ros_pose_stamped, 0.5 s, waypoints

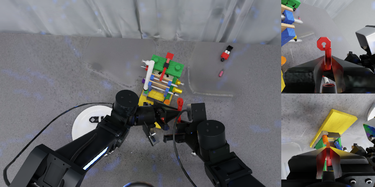R 345 -122 116, 61 32 -73, -13 94 30, 7. L 374 -117 144, 12 -95 -29, -61 -30 73, 13. Camera 235 0 768, 31 -1 -95, -2 -100 0
right_pose: {position: {x: 0.3450, y: -0.1224, z: 0.1158}, orientation: {x: -0.010, y: 0.929, z: 0.168, w: 0.330}}
right_gripper: {position: 0.0066}
left_pose: {position: {x: 0.3739, y: -0.1165, z: 0.1435}, orientation: {x: 0.770, y: -0.226, z: 0.241, w: 0.546}}
left_gripper: {position: 0.0126}

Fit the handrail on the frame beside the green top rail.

right_pose: {position: {x: 0.3445, y: -0.1211, z: 0.1155}, orientation: {x: -0.011, y: 0.929, z: 0.169, w: 0.328}}
right_gripper: {position: 0.0000}
left_pose: {position: {x: 0.3733, y: -0.1168, z: 0.1441}, orientation: {x: 0.769, y: -0.227, z: 0.240, w: 0.547}}
left_gripper: {position: 0.0250}
